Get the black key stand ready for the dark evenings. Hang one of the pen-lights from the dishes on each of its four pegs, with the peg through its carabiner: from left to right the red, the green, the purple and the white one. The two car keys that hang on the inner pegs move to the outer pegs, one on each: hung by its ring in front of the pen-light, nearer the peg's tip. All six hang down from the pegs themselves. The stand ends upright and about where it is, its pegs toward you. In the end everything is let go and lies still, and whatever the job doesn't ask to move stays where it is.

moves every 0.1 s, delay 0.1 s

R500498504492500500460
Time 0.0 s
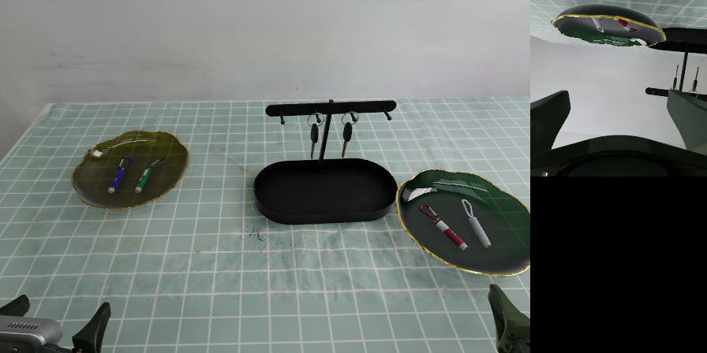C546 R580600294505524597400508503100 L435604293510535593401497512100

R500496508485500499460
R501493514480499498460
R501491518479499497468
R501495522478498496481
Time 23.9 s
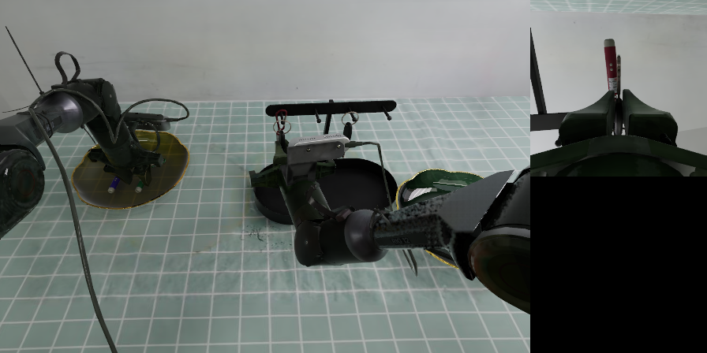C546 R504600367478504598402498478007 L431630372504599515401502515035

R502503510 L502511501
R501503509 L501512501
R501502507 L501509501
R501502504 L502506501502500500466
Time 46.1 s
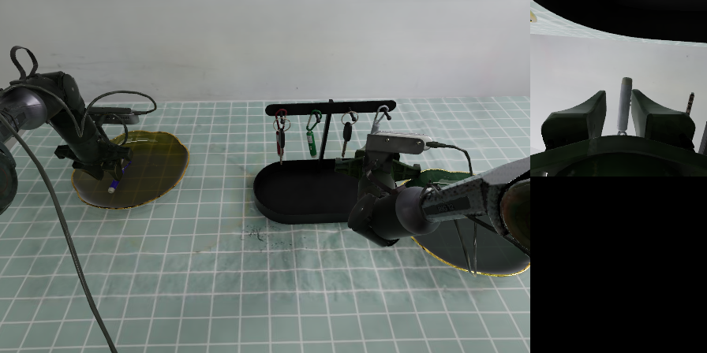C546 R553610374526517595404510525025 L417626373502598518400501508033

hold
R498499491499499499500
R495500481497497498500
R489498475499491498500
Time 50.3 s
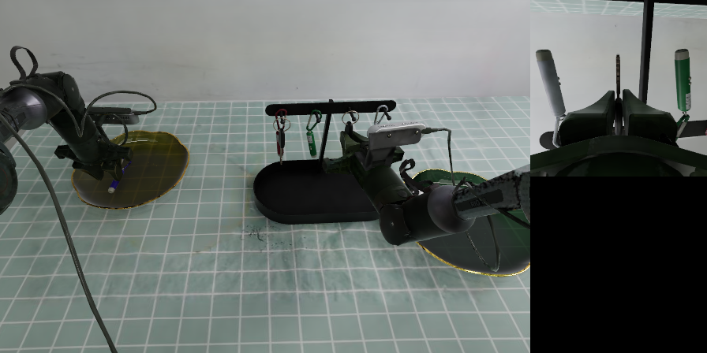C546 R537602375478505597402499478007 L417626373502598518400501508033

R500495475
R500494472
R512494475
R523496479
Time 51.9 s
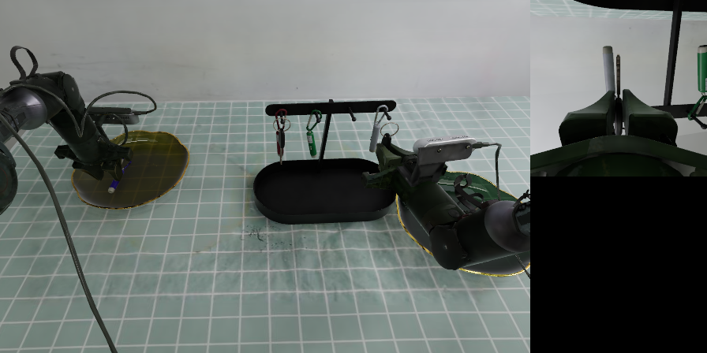C546 R552602366479505598402499479007 L417626373502598518400501508033

R504497505
R501498503
R499499502
R499498502
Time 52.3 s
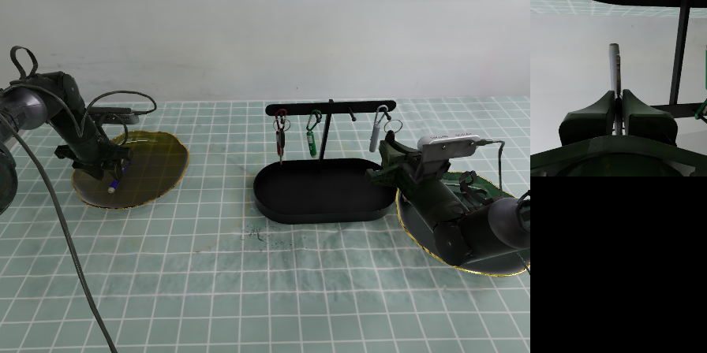C546 R553601367479504598402498479007 L417626373502598518400501508033

R499498501
R499498501
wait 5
R499501504 L500506500
R498501507 L500511500
R498501506 L500511500
R498501507 L500510503
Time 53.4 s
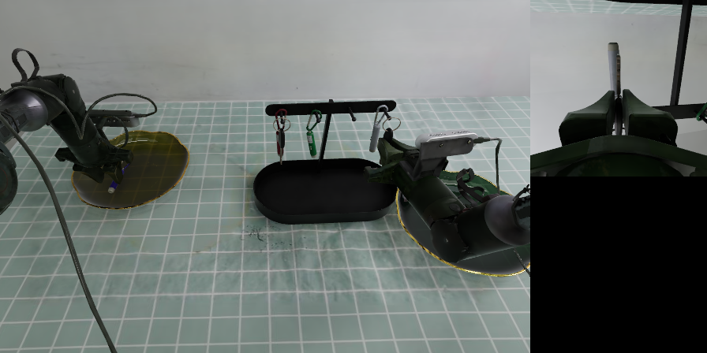C546 R553601369478503598402499478007 L417628371502599516400501508033

R498502507 L500510504
R498503508 L500511504
R499503505 L500510504
R499504505 L500511504
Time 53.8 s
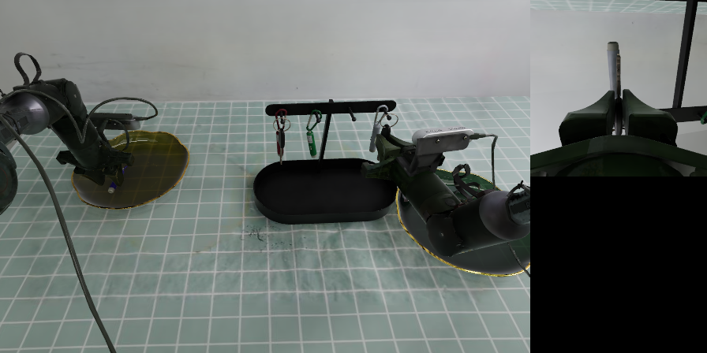C546 R552601372478503598402499478007 L417629372502599517400501508033

R499504506 L500513504
R500504507 L500515503
R500503505 L500513503500500499467
R500503502 L501510503500501499467
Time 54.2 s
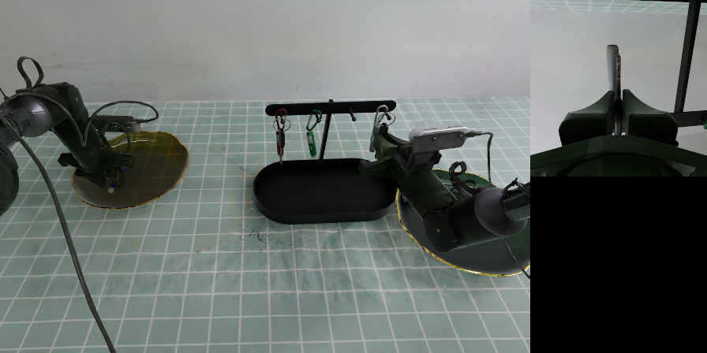C546 R552602374478503598402498478007 L417632372502599517400501508019

R501503501 L501508503500501499481
R501502500 L501507503501500500488
L501507503501500500488
L501507503501500499488
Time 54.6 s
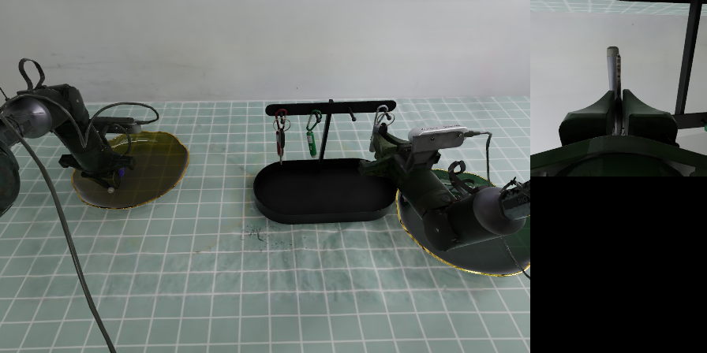C546 R552602374478503598402498478007 L417632372502599517400501508013

L500507502
L500506502
L501506501
L500506501
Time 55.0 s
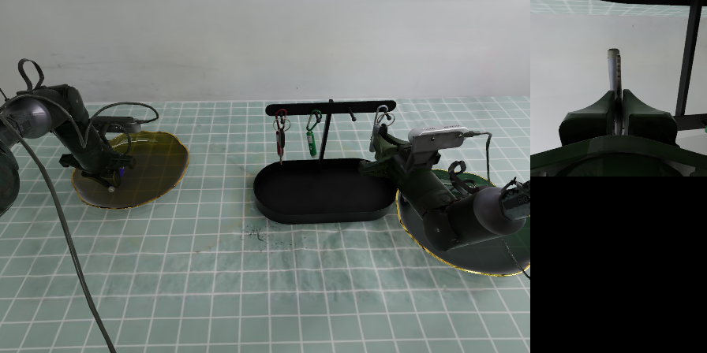C546 R552603374478504598402498478007 L417632373503598518400502508013

L500505500
L500505499
L500505499
L500505499
L500504499
L500504499
L500504499
L500504499
L500504499
L500504499
L500504499
R500500500500500500519 L500494499500500501490
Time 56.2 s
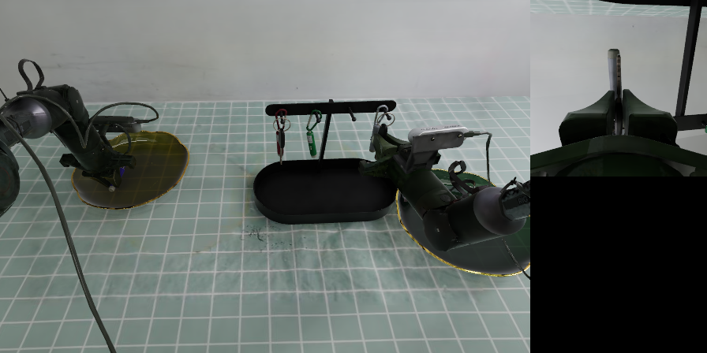C546 R552603374478504598402498478007 L417632373503598519400502508013

R500500500500500500519 L500485499502500501490
R500500500500500500511 L507473495507500500490
L513462491511501499490
L514461492511501499490
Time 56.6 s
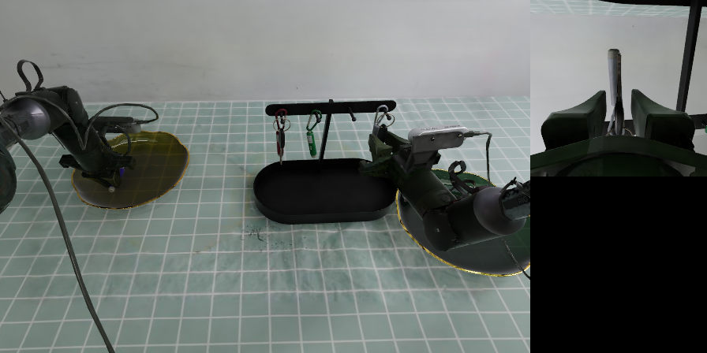C546 R552603374478504598402498478025 L418631370504598521400502507013

R501500493499500500500 L522457493513502499490
R503500486498500499500 L529458490515503499490
R504501480497500499500 L535459486515504498490
R504502485497500499500 L525466492512503499490
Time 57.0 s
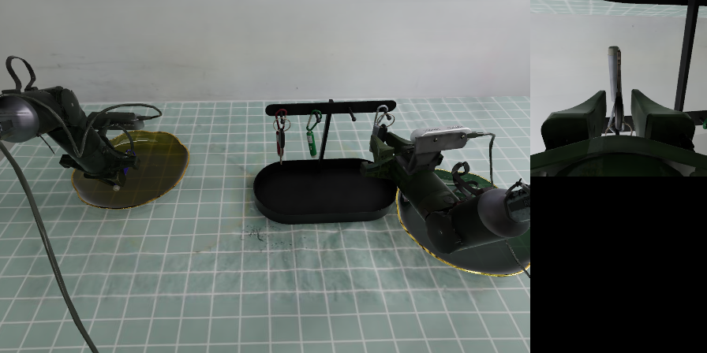C546 R553602371478505597402498478025 L426623366506595531401503510013

R512502483495502499500 L526468492512503499490
R520502479493503500500 L530468490513504499490
R526503475490503500500 L537467486515505498490
R519504482492502500500 L528470492512504498490
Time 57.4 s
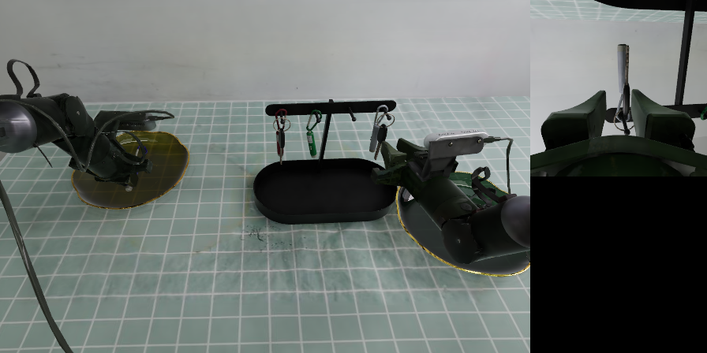C546 R558601364481511598402498481025 L435619361509591540401504514013

R524503488493504500500 L529472493513504498490
R532503492492506500500 L532472491513505497490
R541502493491508500500 L538472488515506497490
R531503494493506500500 L530473492512505498490
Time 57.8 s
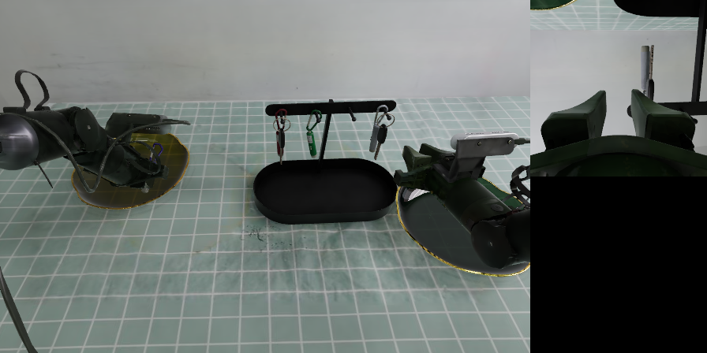C546 R567601362486517597401497486025 L444616358513587548402505518013

R531504497493506500500 L531474493513505497490
R534503500493507500500 L534474492514505497490
R541502502492508500500 L540473491515506496490
R531499503495506500500 L531475494512505497490
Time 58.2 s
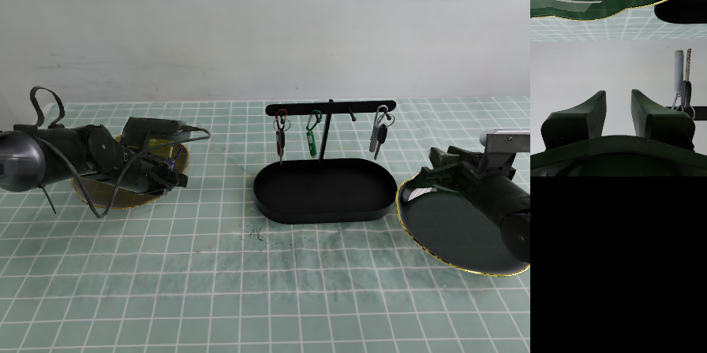C546 R580601361495526596400496496025 L456614354519580557404504526013

R531498505495506499500 L531475495512505496490
R534498507494507499500 L535475494513505495490
R541497509494508498500 L542475492515507494490
R531498506495506499500 L532476494512505496490
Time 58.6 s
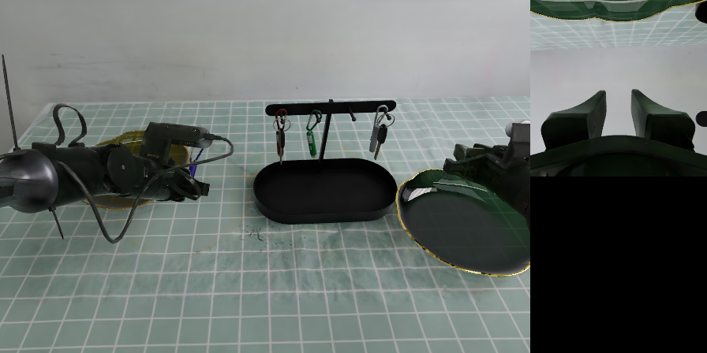C546 R592601363503532595400496505025 L467612351526574563405506532013

R526499506495505499500 L533475496512505496490
R525500507494505499500 L537475496513505495490
R529500508493506498500 L543475495515507494490
R521502506494504499500 L532477496512505495490
